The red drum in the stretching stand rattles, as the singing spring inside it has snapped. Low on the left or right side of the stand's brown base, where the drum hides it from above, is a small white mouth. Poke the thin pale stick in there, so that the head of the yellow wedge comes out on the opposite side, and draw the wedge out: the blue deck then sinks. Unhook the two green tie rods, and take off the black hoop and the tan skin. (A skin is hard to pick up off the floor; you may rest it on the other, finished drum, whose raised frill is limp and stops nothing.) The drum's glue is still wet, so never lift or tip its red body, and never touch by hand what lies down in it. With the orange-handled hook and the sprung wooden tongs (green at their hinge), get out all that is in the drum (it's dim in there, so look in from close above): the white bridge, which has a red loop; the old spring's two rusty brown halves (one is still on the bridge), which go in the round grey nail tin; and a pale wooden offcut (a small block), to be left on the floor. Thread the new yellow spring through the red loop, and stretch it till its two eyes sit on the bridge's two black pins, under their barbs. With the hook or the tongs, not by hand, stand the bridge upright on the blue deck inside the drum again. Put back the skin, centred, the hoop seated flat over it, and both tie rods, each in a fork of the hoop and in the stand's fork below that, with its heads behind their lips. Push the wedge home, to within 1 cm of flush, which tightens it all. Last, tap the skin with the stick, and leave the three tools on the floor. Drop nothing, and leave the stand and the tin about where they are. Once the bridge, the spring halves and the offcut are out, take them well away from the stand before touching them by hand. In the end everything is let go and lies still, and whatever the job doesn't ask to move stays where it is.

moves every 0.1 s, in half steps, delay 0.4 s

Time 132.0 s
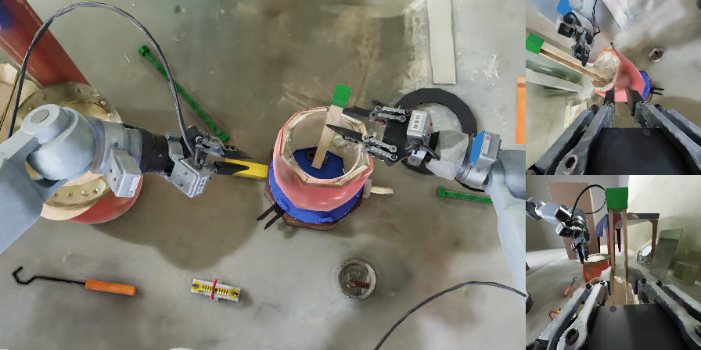C576 R525732330405501533533501595029e605698222 L496737313582556506464561430019e376672241

R500502500500500500472
R500502500500500500472
R500500498500500500480
R500500498500500500479
R500500498500500500479
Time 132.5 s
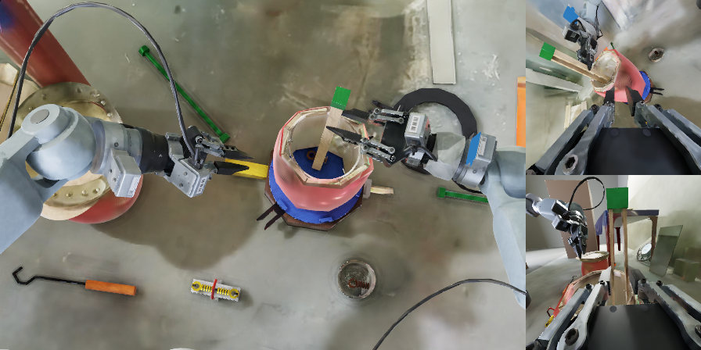C576 R525736331406501533533501594025e603699224 L496737313582556506464561430019e376672241

R499472494
R498444488
R497414484502506500490
R495402483502512502490
R492388477503516504490
R492380477503520504490
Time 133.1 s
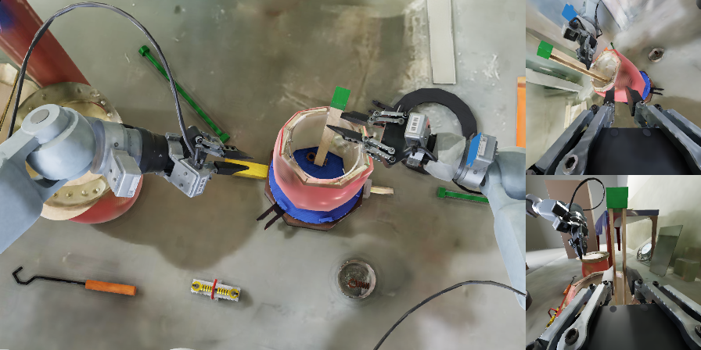C576 R525734330406502533533502594022e605698221 L496737313582556506464561430019e376672241

R492374475505522503490
R489374473505522503490
R489376472503522504490e536452441
R489376473502522502490e535452447
R489376473502520502490
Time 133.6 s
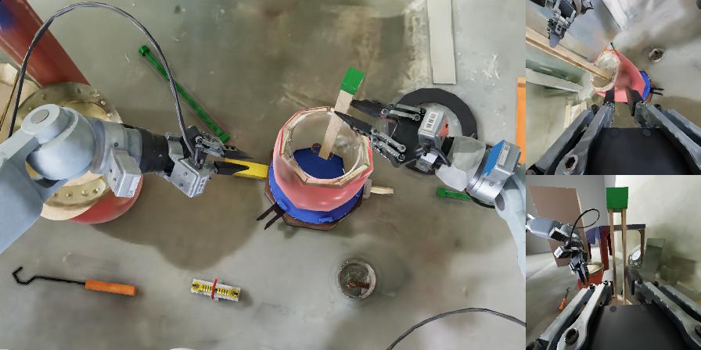C576 R526710328412501548548502588022e615691206 L496737313582556506464561430019e376672241

R489374472505520503490
R490422479502512502490
R489470486
hold
hold
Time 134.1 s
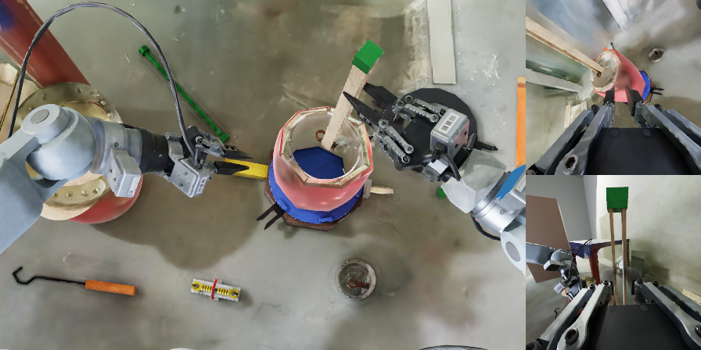C576 R526680324425499566566502575022e623681193 L496737313582556506464561430019e376672241

hold
R528498489502500502490
R555494476505500505490
R570498473507500505490
R549502481
R551504481503500504490
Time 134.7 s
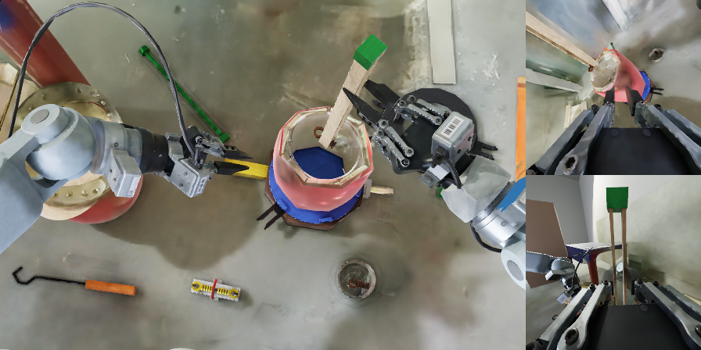C576 R526673321427497568568502573022e624678189 L496737313582556506464561430019e376672241

R560496473505500507490
R572502473505500505490
R549504481
R549506481502500502490
R558502469505500505490
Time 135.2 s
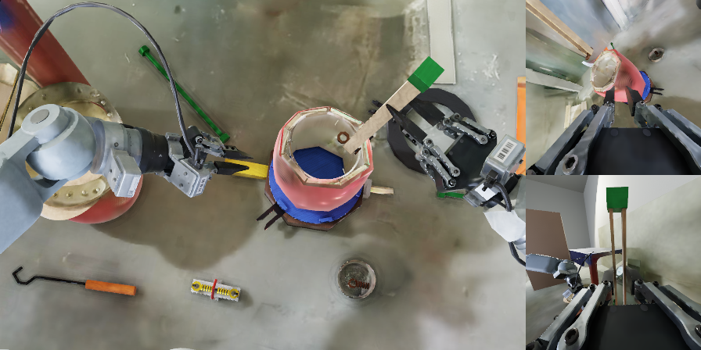C576 R539671315426490567567502574022e628667181 L496737313582556506464561430019e376672241

R566508470
R558524463500500500490
R551532456e479504459
R537530469498498500490e476518466
R521538470495498497490
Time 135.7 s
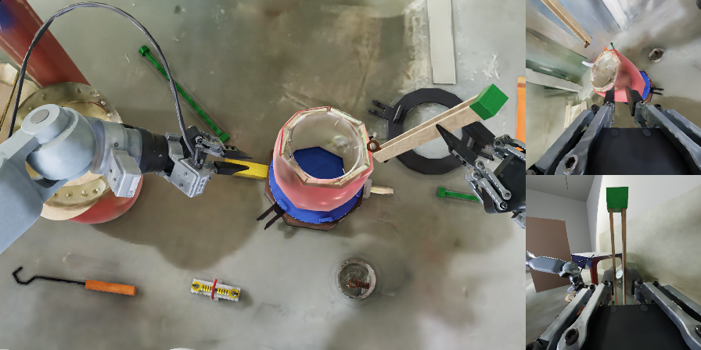C576 R553671308427484566567501575022e630658174 L496737313582556506464561430019e376672241

R511550461495498493490
R507550462495498493490
R498552466492498491490e479512473
R490558465492496489490e477516472
R485562462490496492490
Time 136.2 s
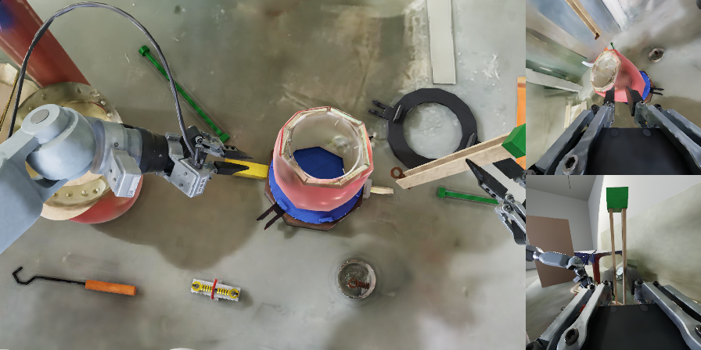C576 R562678299425486565565501576022e626657166 L496737313582556506464561430019e376672241

R490542477495498495490
R486544478495498495490
R482556477493498493490
R477566472490498492490e479522485
R484544480495498495490e479524485
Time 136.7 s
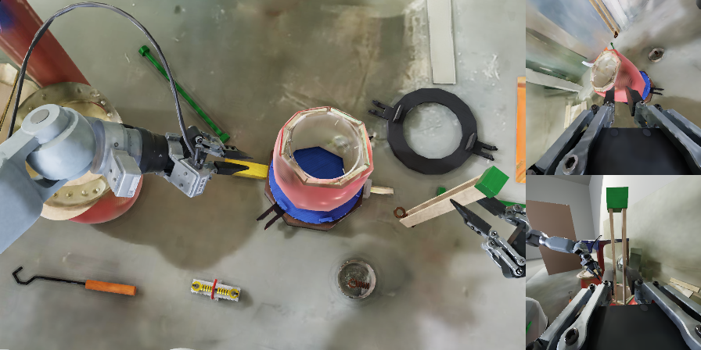C576 R560692290422497563563501578022e622658160 L496737313582556506464561430019e376672241

R481542485498498498490
R477554486497496494490
R470568481493496495490
R482542491e483526497
R478544492497498496490e477534496
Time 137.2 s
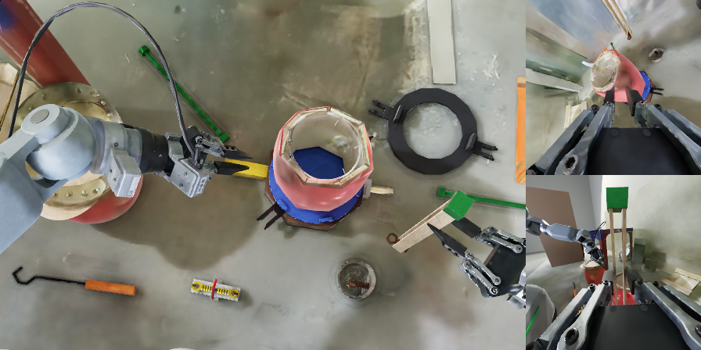C576 R555705284421504561561501579022e619661158 L496737313582556506464561430019e376672241

R472556493497498496490
R466566492495498497490
R477546494
R477544494498498498490
R471556495497496496490
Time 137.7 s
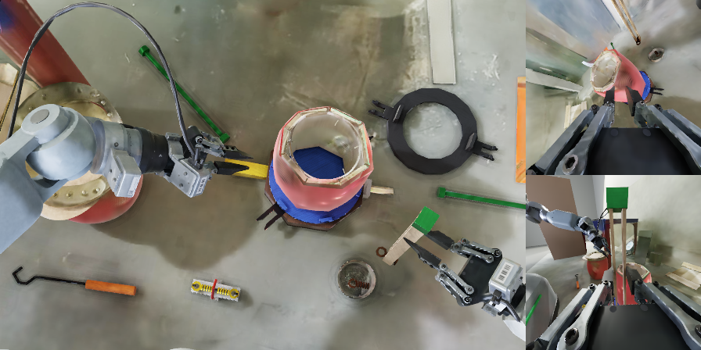C576 R549718281420510559559501581022e615667158 L496737313582556506464561430019e376672241

R466566492497496496490
R475564494
R481564495498498498490
R492558499
R498548500e471536507
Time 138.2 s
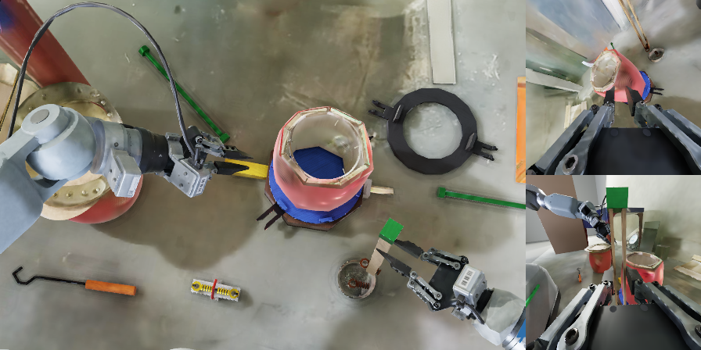C576 R542732279418514556557501582022e611676160 L496737313582556506464561430019e376672241

R500534500e472528501
R502520502
R503506504500502500509
hold
hold
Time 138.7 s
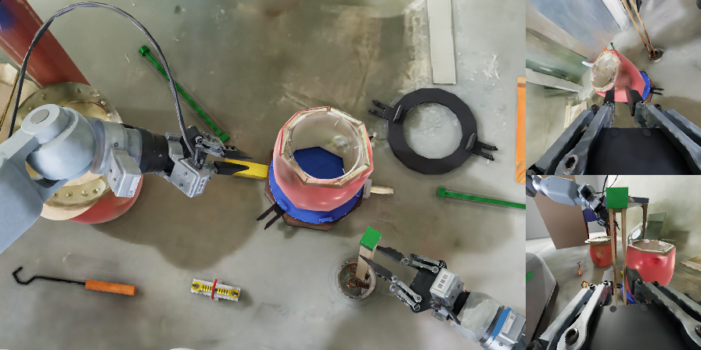C576 R538746278418516555555502583022e606684162 L496737313582556506464561430019e376672241

hold
hold
R500460500
R500416500
R498432500
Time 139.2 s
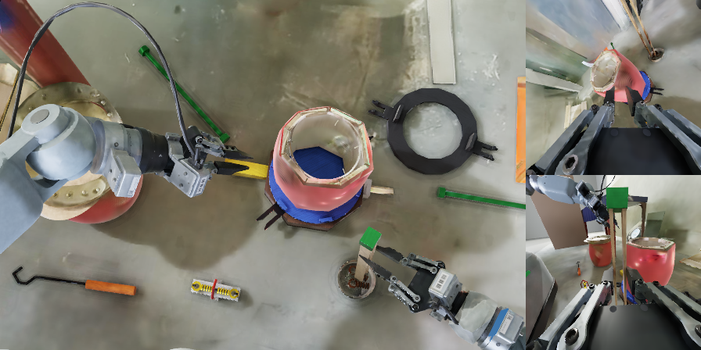C576 R539747279418515555556502583023e604685162 L496737313582556506464561430019e376672241

R495472497
hold
hold
hold
hold
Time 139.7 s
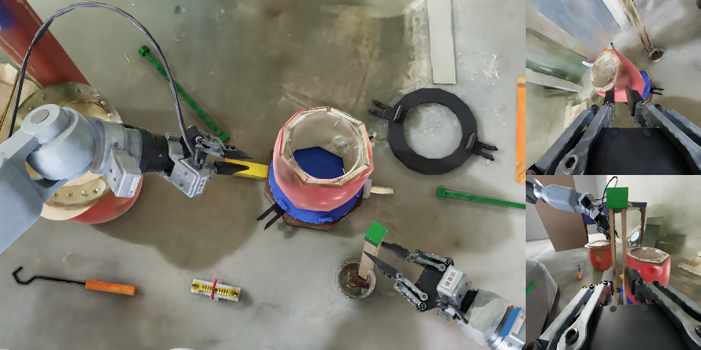C576 R539737279418515556556502583023e607680159 L496737313582556506464561430019e376672241

R496456511500500500490
R492414522
R486386527502500498479
R484386523502500498482
R483386521502500498483
R486388523502500498483
R486388527
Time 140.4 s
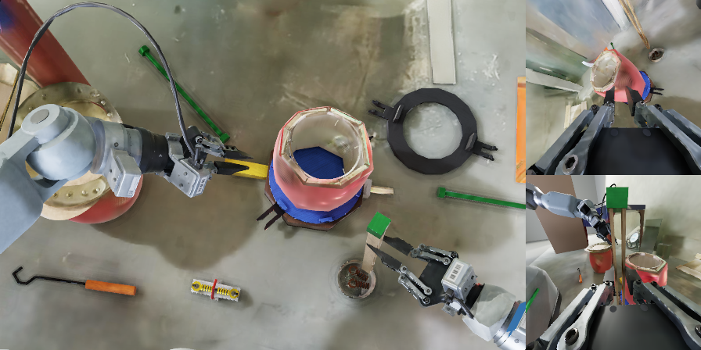C576 R538727281419516556557503582018e610676158 L496737313582556506464561430019e376672241

R487390529502502498490
R490392532
R488392533502502498490
R486406545504506501490
R479418553507506505490
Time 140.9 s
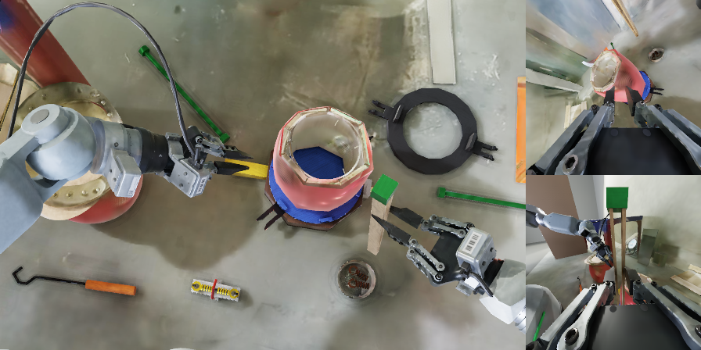C576 R536700288420518557558502581018e616667159 L496737313582556506464561430019e376672241

R472448560510506508490
R468470561510506510490
R471484554508506511490
R478492547508506509490
R480498538508504509490
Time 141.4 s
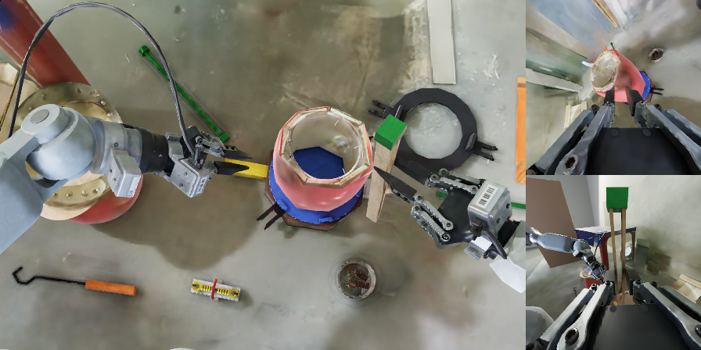C576 R533677299423515561562502578018e621668167 L496737313582556506464561430019e376672241

R483500531505504507490
R488500526505504505490
R491500520503502506490
R493500518
R493500518503502504490
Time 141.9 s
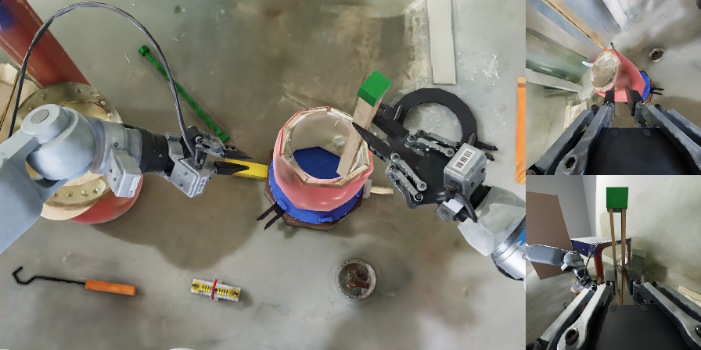C576 R526674311425505566566501575018e619679178 L496737313582556506464561430019e376672241

R493500516
R495502515503502504490
R495500515
R497502509
hold
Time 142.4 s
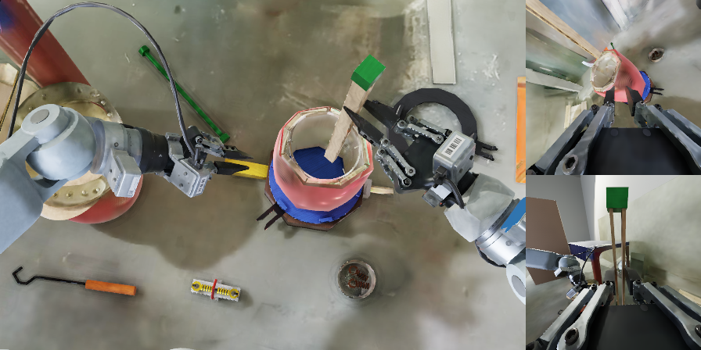C576 R524673316426500567567502574018e616685182 L496737313582556506464561430019e376672241

hold
hold
R500532502502502500514
R500560502500500500511
R498582500496498503509
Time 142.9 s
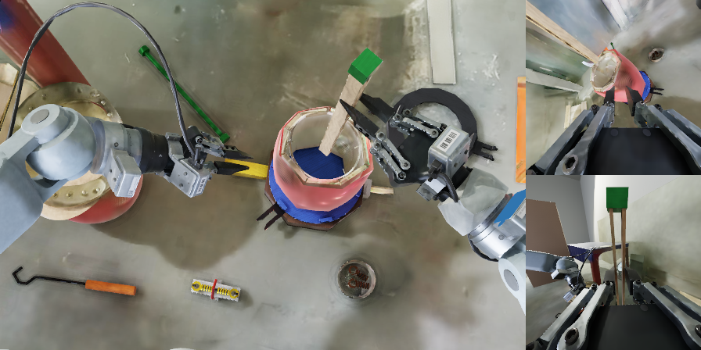C576 R523673318426499568568502574018e614688183 L496737313582556506464561430019e376672241

R500554502
R501556508494496501500
R502562514494490501500
R505576519492488503500
R508576525491484504500
R509576529489480504500
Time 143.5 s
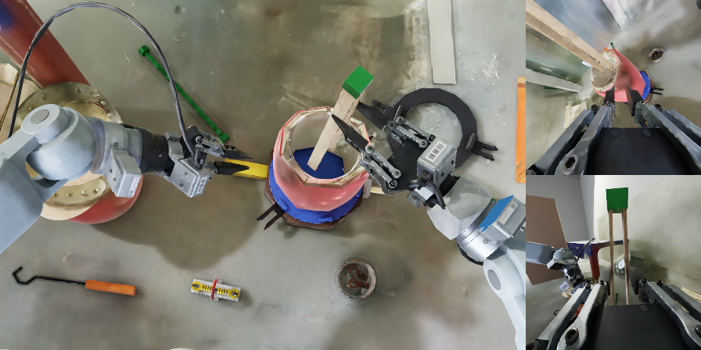C576 R523686318426498567567502574030e612690183 L496737313582556506464561430019e376672241

R512572534489480504500
R510574533487480504500
R510574533487478504500
R512574532487480504500
R512574532489482504500
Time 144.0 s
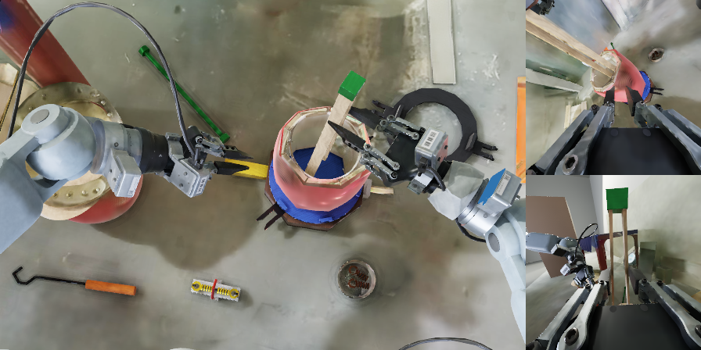C576 R523703322416500555555510583030e610694193 L496737313582556506464561430019e376672241

R510576531489484504500
R508554523490490502500
R509546517494496501500
R506544509496498501500
R501546504494500501500
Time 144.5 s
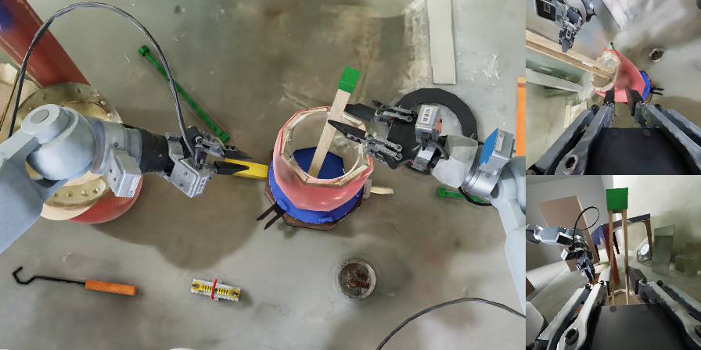C576 R525720328407501538537520591030e606699211 L496737313582556506464561430019e376672241

R502540500
R498524490494500503500e505496503
R493514483494500503500e511494494
R495512483
R493512485
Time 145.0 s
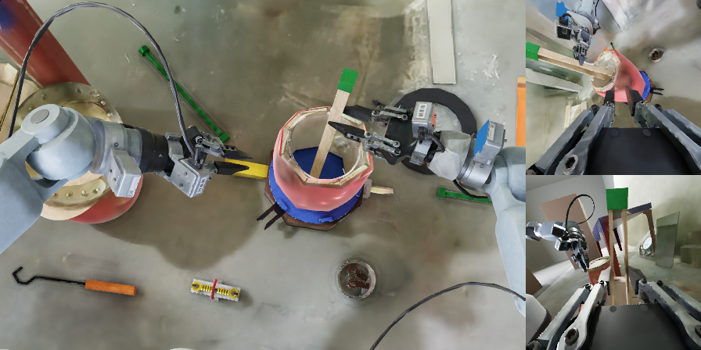C576 R526731330406501534534525591030e602701219 L496737313582556506464561430019e376672241

R493512483506498497500
R493512481511500496500
R493508485511500496500
R496504489508500497500
R499498496504500499470
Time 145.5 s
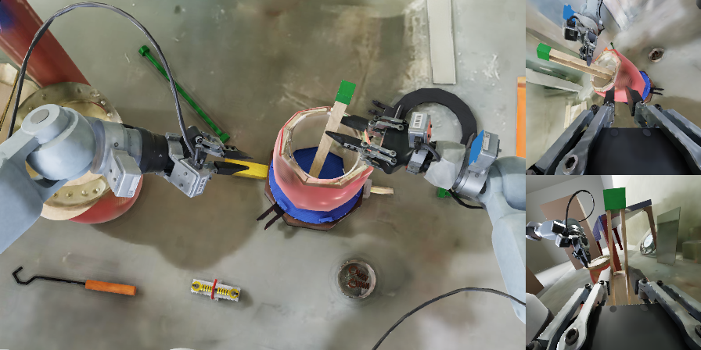C576 R525735327406501534533527590030e603701218 L496737313582556506464561430019e376672241

R500498498502500500470
R500500500502500500472
R500500500500500500472
R500500500500500500473
R493476483511500496490
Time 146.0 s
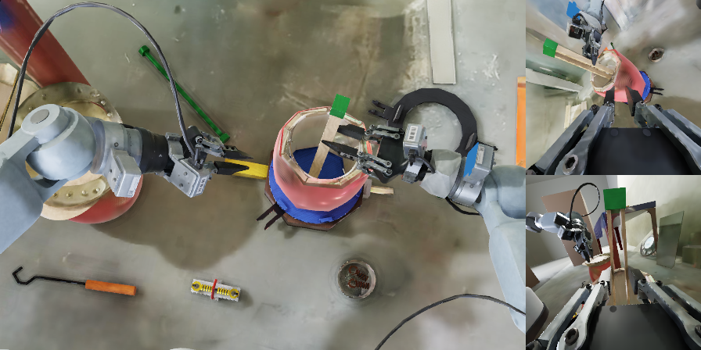C576 R524736324406501534534520592029e603701216 L496737313582556506464561430019e376672241

R488454466523500490490
R487426464525504492490
R487410474521508494490
R493392485512514498490
R499378496506518501490
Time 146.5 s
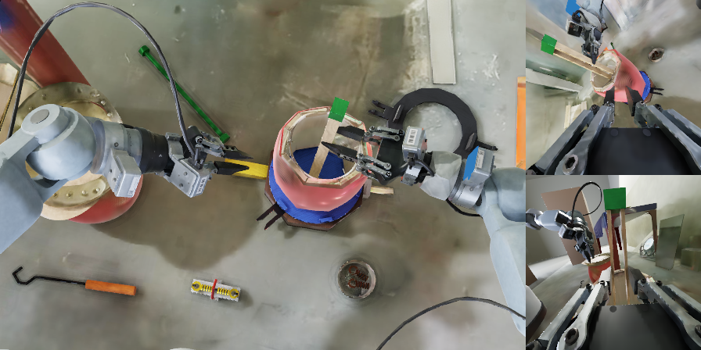C576 R523734323406502535535514593029e605700213 L496737313582556506464561430019e376672241

R500370500505522503490
R500368500505522503490
R500370498505522503490e531460458
R502368502504522501490e529462466
R498370498502522502490
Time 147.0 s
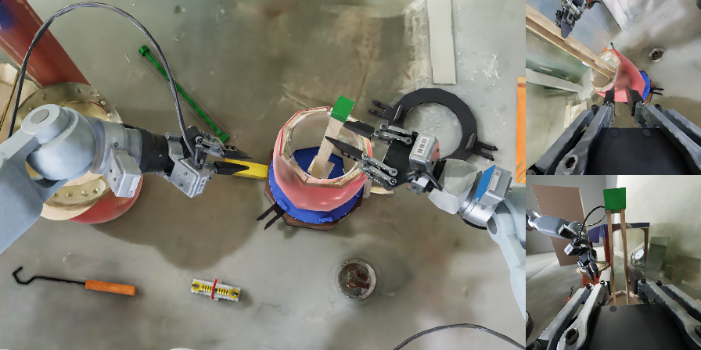C576 R523711320412501547547502588029e613693199 L496737313582556506464561430019e376672241

R500368498505522503490
R495418493504512501490
R495468493
hold
hold
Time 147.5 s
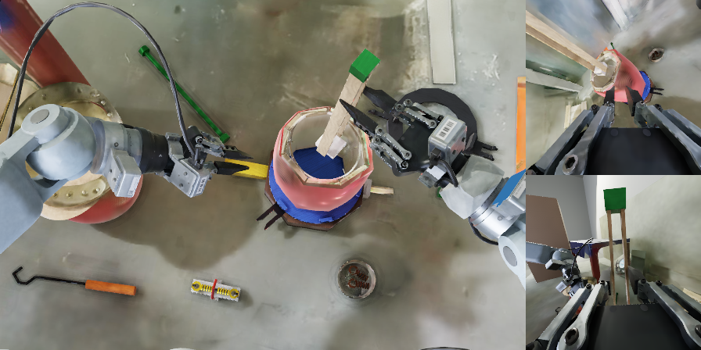C576 R526681323425499566566502575029e619685189 L496737313582556506464561430019e376672241

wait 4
R529500493498500498490
R556500486495502495490
R573500485495504493490
R550498487495502495490
R550502487495502495490
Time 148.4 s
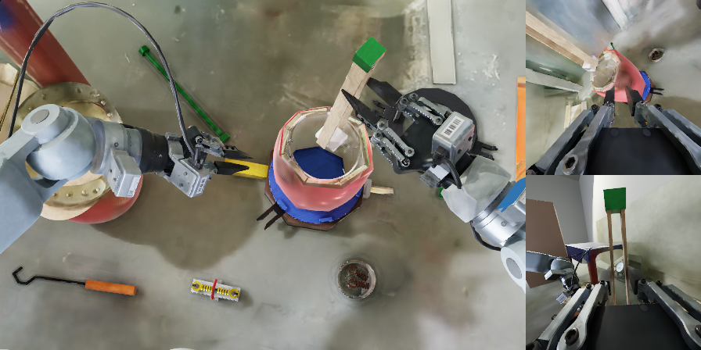C576 R526674321427498568568502573029e620683187 L496737313582556506464561430019e376672241

R562504481495502495490
R574506481495502493490
R549506489497502494490
R545520488497504494490
R549534477495502497490
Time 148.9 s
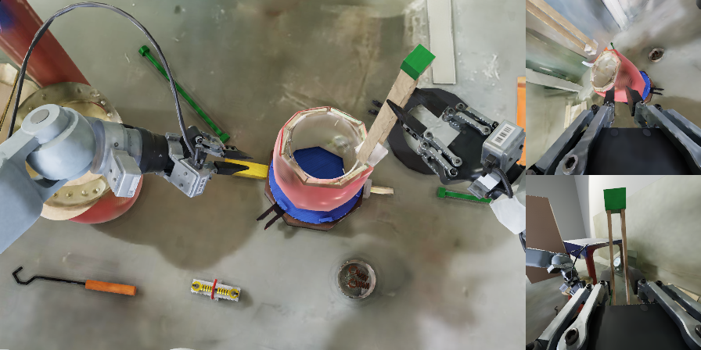C576 R540674318428505569570502572029e626670180 L496737313582556506464561430019e376672241

R549534481495504497490
R538546483497504496490
R527558479500504498490
R525562479
R517566479
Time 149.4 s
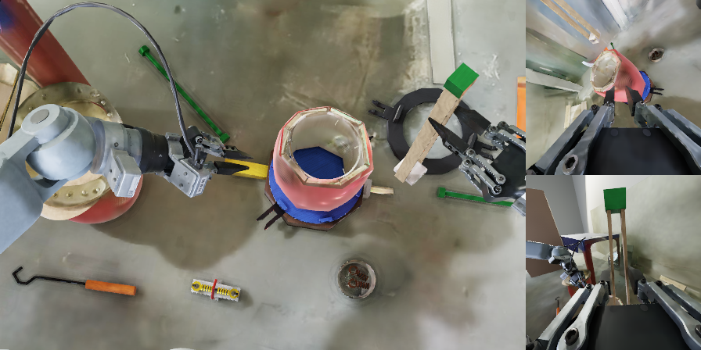C576 R553678313430510570571502570029e627662172 L496737313582556506464561430019e376672241

R510570478498504500490
R506578477
R503556483
R505556485500502500490
R505560483502504500490
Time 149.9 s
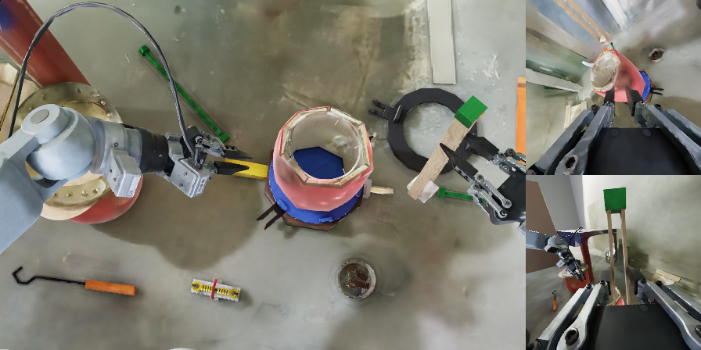C576 R559691308432511572573501569029e623663166 L496737313582556506464561430019e376672241

R504576477
R503556483
R505556485498502502490
R505560483500504502490
R504578477
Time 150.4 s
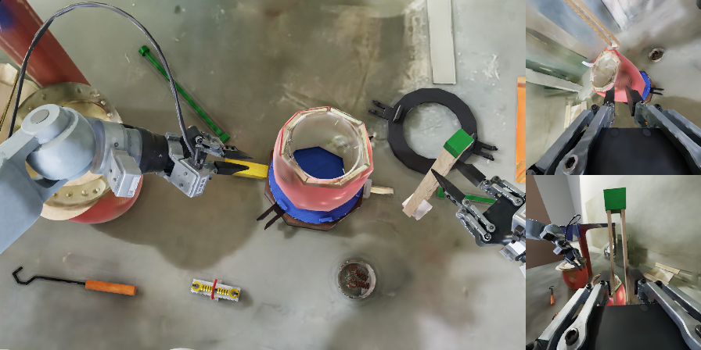C576 R560707304434511574574500567029e619668163 L496737313582556506464561430019e376672241

R503556485
R506554487500502500490
R505562483502504500490e468534493
R504578477e460540493
R503554485
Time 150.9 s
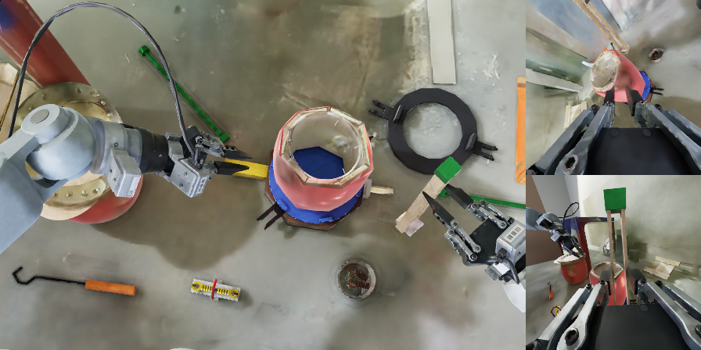C576 R561722299435511575576502565029e614674161 L496737313582556506464561430019e376672241

R506552489500502500490
R504562487500502502490
R502556487
R501544496e468532504
R500540500e465536506
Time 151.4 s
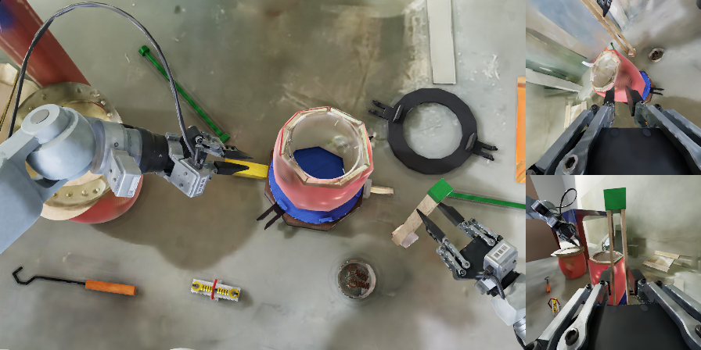C576 R562736295437510577577501564029e607681161 L496737313582556506464561430019e376672241

R502534502
R504522501
R500508500500500500509
R496504499e487508496
Re489506496
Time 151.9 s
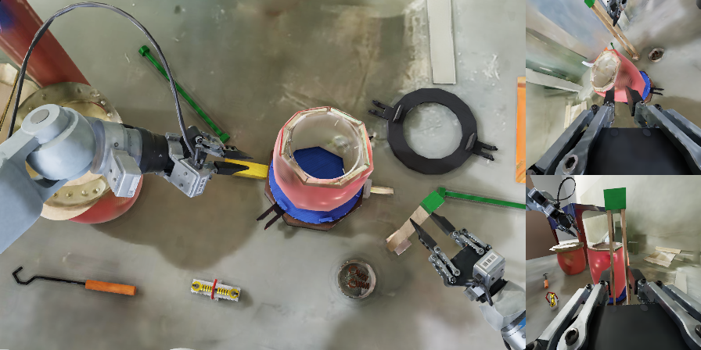C576 R562747294437510577577502563029e601688162 L496737313582556506464561430019e376672241

hold
hold
R500482498
R500464498
R500450500
